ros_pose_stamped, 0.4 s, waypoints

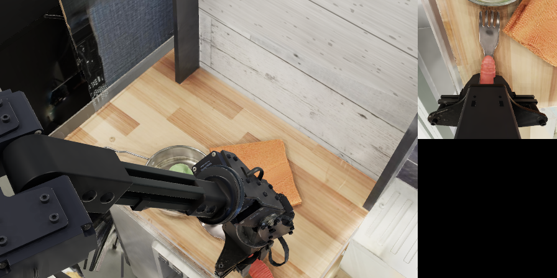R 231 -73 21, 0 0 -100, 99 -15 0, 20. Camera 36 -178 612, 41 36 -84, 65 -76 0
pose: {position: {x: 0.2307, y: -0.0730, z: 0.0209}, orientation: {x: 0.758, y: 0.652, z: -0.003, w: 0.000}}
gripper: {position: 0.0205}

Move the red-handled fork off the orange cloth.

pose: {position: {x: 0.2307, y: -0.0730, z: 0.0149}, orientation: {x: 0.758, y: 0.652, z: -0.005, w: -0.003}}
gripper: {position: 0.0340}
